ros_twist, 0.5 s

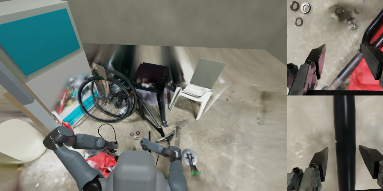R 462 -117 20, 11 -21 -97, 1 -98 21, 50. L 382 222 274, 23 -35 -91, -97 0 -24, 52. Camera -83 -20 1555, 68 0 -73, 2 -100 3

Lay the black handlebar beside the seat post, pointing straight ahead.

right_twist: {linear: {x: -0.021, y: 0.022, z: 0.107}, angular: {x: 0.00, y: -0.03, z: -0.01}}
right_gripper: {position: 0.051}
left_twist: {linear: {x: 0.000, y: 0.000, z: 0.000}, angular: {x: 0.00, y: 0.00, z: 0.00}}
left_gripper: {position: 0.053}
